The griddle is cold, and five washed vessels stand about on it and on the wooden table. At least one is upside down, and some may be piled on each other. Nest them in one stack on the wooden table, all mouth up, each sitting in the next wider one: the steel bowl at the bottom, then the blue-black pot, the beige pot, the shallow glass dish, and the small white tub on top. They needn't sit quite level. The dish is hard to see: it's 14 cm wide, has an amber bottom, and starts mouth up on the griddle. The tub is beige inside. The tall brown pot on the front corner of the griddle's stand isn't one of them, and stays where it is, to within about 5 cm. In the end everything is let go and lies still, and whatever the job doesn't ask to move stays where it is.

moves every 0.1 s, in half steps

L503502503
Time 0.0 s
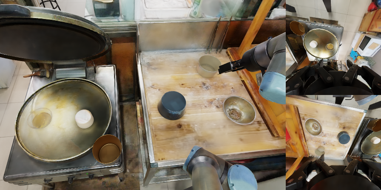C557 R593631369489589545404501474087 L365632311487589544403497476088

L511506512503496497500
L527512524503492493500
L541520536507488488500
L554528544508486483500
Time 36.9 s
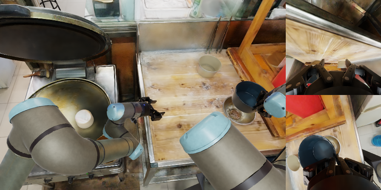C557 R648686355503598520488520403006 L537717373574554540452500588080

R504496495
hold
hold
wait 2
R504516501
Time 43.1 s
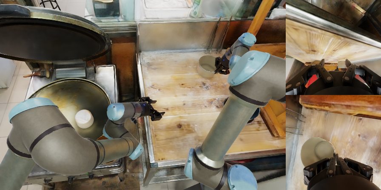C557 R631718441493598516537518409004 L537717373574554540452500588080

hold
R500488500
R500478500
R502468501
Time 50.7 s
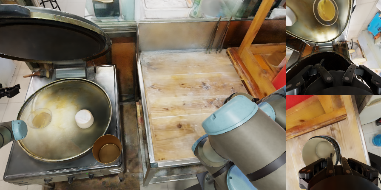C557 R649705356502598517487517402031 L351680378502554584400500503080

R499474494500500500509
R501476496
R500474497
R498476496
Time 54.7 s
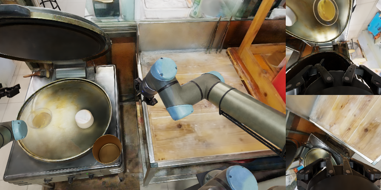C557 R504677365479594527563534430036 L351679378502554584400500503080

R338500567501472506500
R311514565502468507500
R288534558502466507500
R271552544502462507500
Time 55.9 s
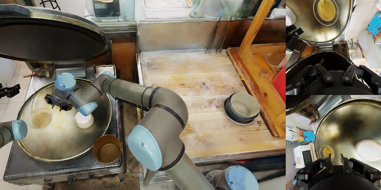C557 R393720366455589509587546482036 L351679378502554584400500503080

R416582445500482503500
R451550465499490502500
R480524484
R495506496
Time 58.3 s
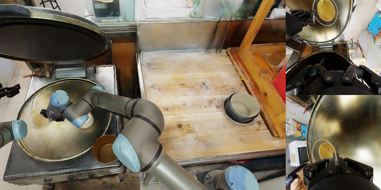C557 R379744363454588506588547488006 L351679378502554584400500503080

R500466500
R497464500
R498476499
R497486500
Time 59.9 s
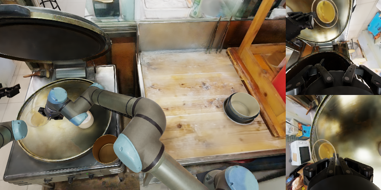C557 R379739363453588506588547488006 L351679378502554584400500503080

R526472529496512499494
R559442561493524497494
R597412589489538494494
R632388610488550493494
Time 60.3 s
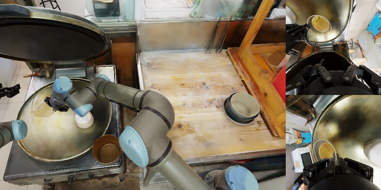C557 R391727375457590510585544471006 L351679378502554584400500503080

R667368618485560493494
R701356617482568493494
R733352604482576493494
R759352587482582493494
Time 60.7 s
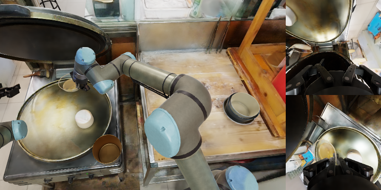C557 R429700395467593517565536433006 L351679378502554584400500503080

R779360559481586495494
R682416529487556497494
R684426508490556497494
R712428489488564496494
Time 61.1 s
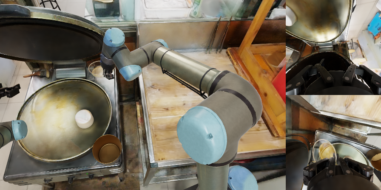C557 R468682401477595521532528409006 L351679378502554584400500503080

R789408467485588496494
R768430442487586497494
R744454422488582498494
R715472412488576498494
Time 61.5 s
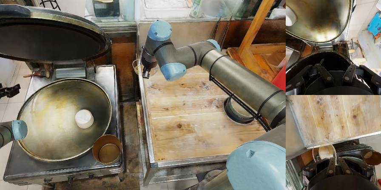C557 R511669392489597522486521403006 L351679378502554584400500503080

R684486407491568498494
R653498410493558497494
R618506421494548498494
R584510437496536499494
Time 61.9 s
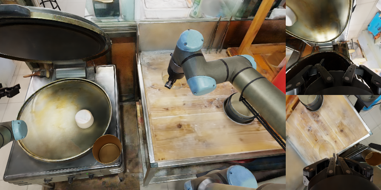C557 R543668375499598520448517416006 L351679378502554584400500503080

R549510462497522500494
R521508484498510499494
R507506495
R503504497
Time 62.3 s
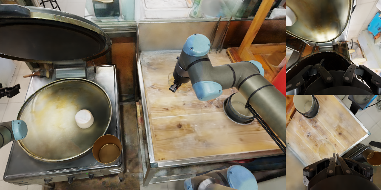C557 R547668371501598520442516420006 L351679378502554584400500503080

R500504497
R500504497
R498504499
R500504500
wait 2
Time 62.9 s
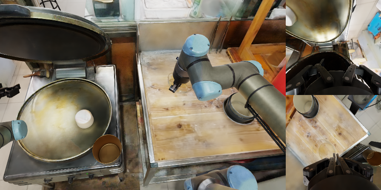C557 R547668371501598519442516420006 L351679378502554584400500503080

hold
R512504504500504500494
R545510521497514500494
R592518542496532499494
R639524554496548499494
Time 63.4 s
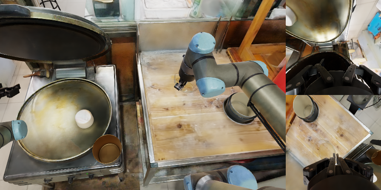C557 R558671376503598517432515428006 L351679378502554584400500503080

R676530556494562498494
R705536545493570499494
R723538529493576499494
R730538506493578499494
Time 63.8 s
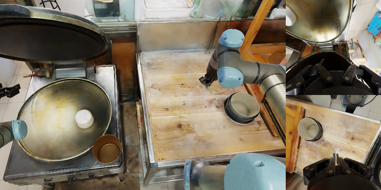C557 R596677383510599510408513464006 L351679378502554584400500503080

R720538486493574499494
R701536468492568501494
R668530458494558501494
R628522460494546501494
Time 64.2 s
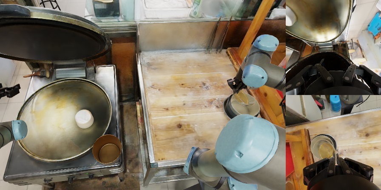C557 R631683378512599500401512505006 L351679378502554584400500503080

R577514472497528500494
R534506489499512502494
R508500499
hold
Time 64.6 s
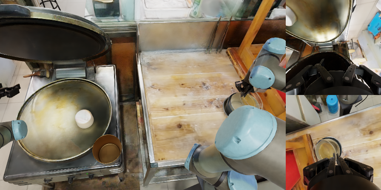C557 R638685375512599498402512513006 L351679378502554584400500503080

hold
hold
R503522503
R503572505
R503618503
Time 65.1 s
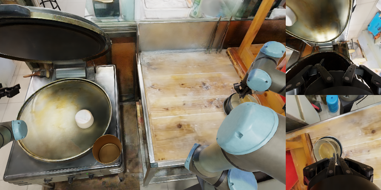C557 R638692376512599499402512513006 L351679378502554584400500503080

R498610499
R500558497
R498516499
hold
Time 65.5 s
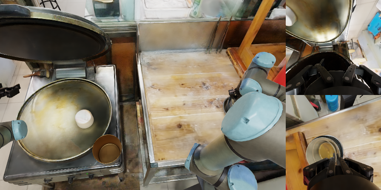C557 R638703376512599498402512513006 L351679378502554584400500503080

hold
hold
R500500500500500500525
R500500500500500500525
R507490498500500500525
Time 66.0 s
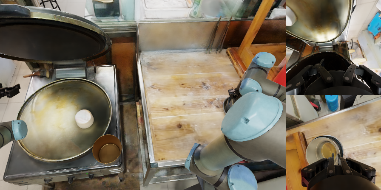C557 R638703375512599498402512513022 L351679378502554584400500503080

R513480497500500500515
R518472497
R518472499
R513482500
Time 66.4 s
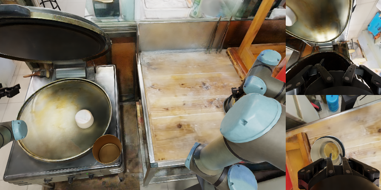C557 R641698375512599498402512513031 L351679378502554584400500503080

R504492501
hold
hold
R514538501501500506500
R541612500502500520500
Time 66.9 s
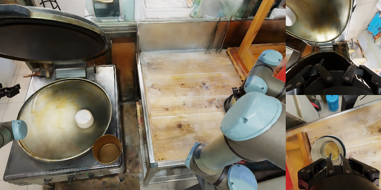C557 R643702375509600499401510513031 L351679378502554584400500503080

R551640495503500525500
R532592492502500517500
R508526496
R495504496
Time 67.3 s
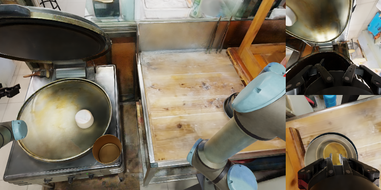C557 R648716375501600500401501513031 L351679378502554584400500503080

R498510496
R498504499
hold
hold
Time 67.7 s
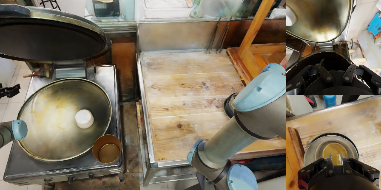C557 R648716375501600500401501513031 L351679378502554584400500503080

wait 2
R502478501
R503426503
R503376503
R500382500
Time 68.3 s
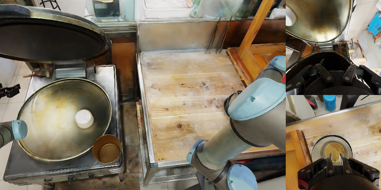C557 R648703375500600499401500513031 L351679378502554584400500503080

R498436499
R500482500
R502496501
R503496503
hold
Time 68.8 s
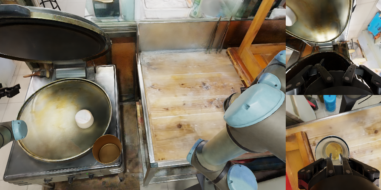C557 R648698374500600500401500513031 L351679378502554584400500503080

hold
hold
L540540499496512502500
L638632483485542506500
L751734441474578510500
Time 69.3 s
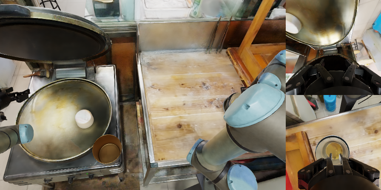C557 R648698375500600500401500513031 L360687377509557582401498512080

L693678446479560506500
L701674405481568508500
L692656375482570506500
L660634388486558504500
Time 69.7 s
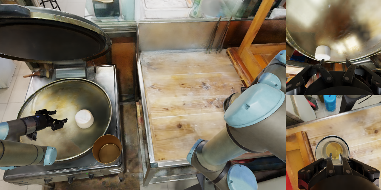C557 R648698375500600500401500513031 L405727357543569558420499561080

L585568427492532501500
L527524473497512500500
L522518479497510500500
hold
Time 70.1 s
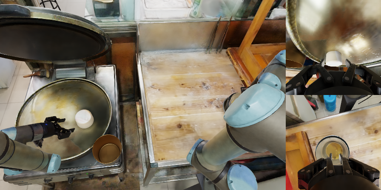C557 R648698375500600500401500513031 L412732351548571552427500568080

hold
hold
L499500502500498500508
L500500500500498500508
L500500500500500500508
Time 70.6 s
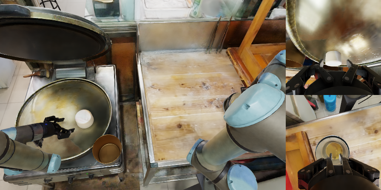C557 R648698375500600500401500513031 L412732352548571552426500567088

hold
hold
hold
hold
L523524529
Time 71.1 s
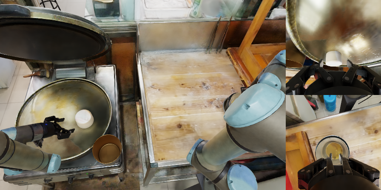C557 R648698375500600500401500513031 L412733352548571552427500568088

L574572578
L597594594
L566562556
L520518514
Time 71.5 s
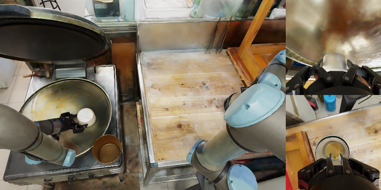C557 R648698375500600500401500513031 L425745364548571552427500568088

hold
hold
hold
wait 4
L500500500500500500460
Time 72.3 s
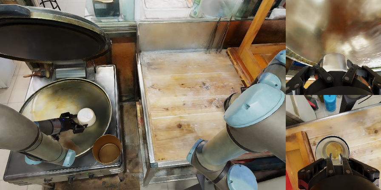C557 R648698375500600500401500513031 L425745364548571552427500568088

L500500500500500500460
L500500500500500500460
L500500500500500500460
L500488500500500500460
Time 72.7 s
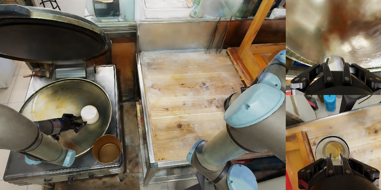C557 R648698375500600500401500513031 L425745364548571552427500568042

L500478500500500500460
L500468500500500500464
L500470500500500500480
L500468500500500500493
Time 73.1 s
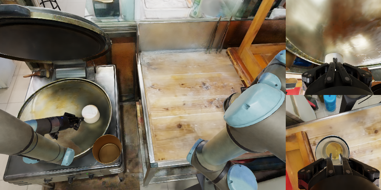C557 R648698375500600500401500513031 L425739364548571552427500568001

L500470500
L500472500
L500476500
L500478500
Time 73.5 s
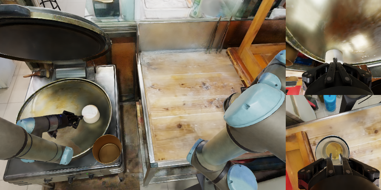C557 R648698375500600500401500513031 L425734364548571552427500568000

L500478500
L500478500
L500478500
L500486500520530524500
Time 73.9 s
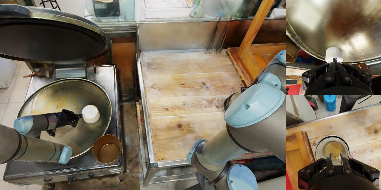C557 R648698375500600500401500513031 L425730364548571552428498569000

L500496500540560546500
L500502500556582561500
L498502499555582560500
L498502499556582561500
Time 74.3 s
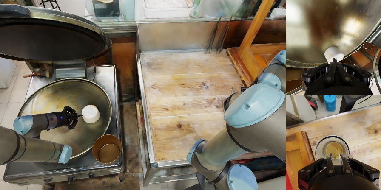C557 R648698375500600500401500513031 L425730364548571552476454585000

L498502499555582560500
L499500502555582560500
L500502500555582560500
L499500502556580561500
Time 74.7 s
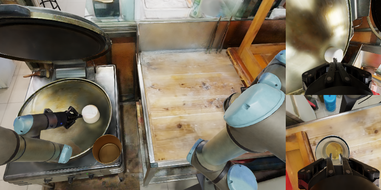C557 R648698375500600500401500513031 L425729364548571552540430559000

L499500502556580561500
L500504500534550538500
L500502500514520514500
hold
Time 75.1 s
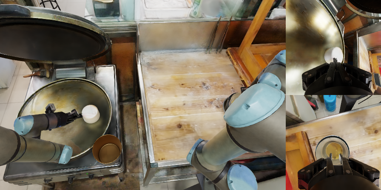C557 R648698375500600500401500513031 L425729364548570552567432529000

hold
hold
hold
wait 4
L498500499500500500540
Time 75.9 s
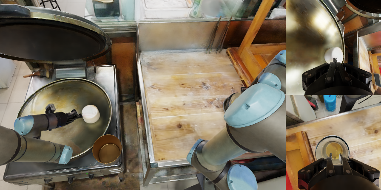C557 R648698375500600500401500513031 L425730364548570552567432530000

L500498500500500500540
L500498500500500500540
L500498500500502500540
L499498502500502500540
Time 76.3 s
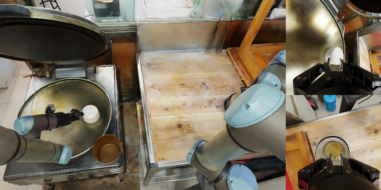C557 R648698375500600500401500513031 L425730364548571552568432530044

L499498502500500500540
L502498501500500500537
L502498501500500500525
L501500498500500500512
